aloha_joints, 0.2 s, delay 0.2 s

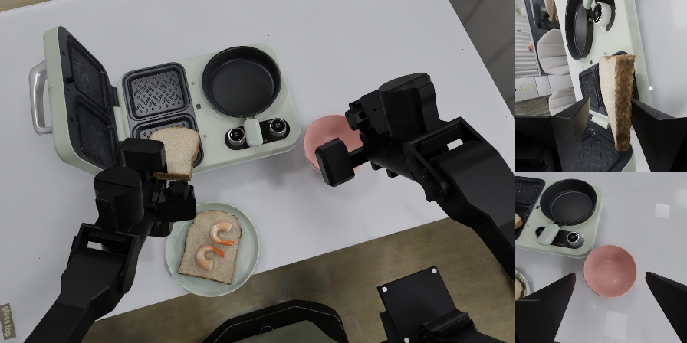R joints 12 80 73 -45 0 0, 363 -216 176, 59 12 -80, 20 -98 0, 84. L joints -25 91 50 5 -4 87, 409 115 123, 77 -29 -58, -54 19 -82, 44. Camera 148 -2 766, 31 -7 -95, -23 -97 -1
[-0.438, 1.585, 0.881, 0.086, -0.068, 1.515, 0.51, 0.202, 1.401, 1.267, -0.793, -0.001, 0.001, 0.98]

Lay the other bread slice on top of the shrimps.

[-0.438, 1.589, 0.934, 0.037, -0.068, 1.515, 0.15, 0.202, 1.401, 1.267, -0.793, -0.001, 0.001, 1.00]
